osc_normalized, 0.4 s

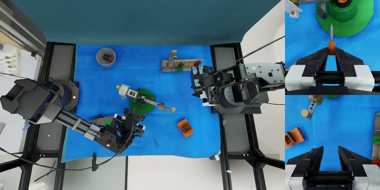R -13 -211 202, -1 34 -94, 100 5 0, 28. L -114 68 71, 59 -11 -80, -38 -92 -15, 12. Camera -167 21 772, 23 -2 -97, 0 -100 2

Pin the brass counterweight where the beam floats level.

[0.000, 0.000, 0.000, 0.000, 0.000, 0.000, 0.12, 0.001, 0.003, 0.001, 0.000, 0.000, 0.000, 0.88]
